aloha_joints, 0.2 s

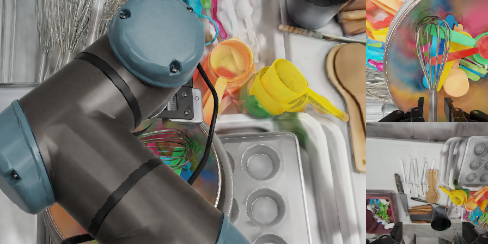R joints 45 -127 109 -94 -70 -42, 374 -360 423, 49 1 -87, -2 100 -1, 88. L joints 44 -81 96 -92 -77 -136, 476 89 200, 1 32 -95, -100 2 0, 34. Camera 278 -19 864, 32 -1 -95, -6 -100 -1
[0.770, -1.407, 1.674, -1.608, -1.344, -2.379, 0.38, 0.788, -2.213, 1.909, -1.642, -1.216, -0.736, 1.00]

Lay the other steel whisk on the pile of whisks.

[0.776, -1.403, 1.696, -1.635, -1.342, -2.374, 0.00, 0.788, -2.213, 1.909, -1.642, -1.216, -0.736, 1.00]
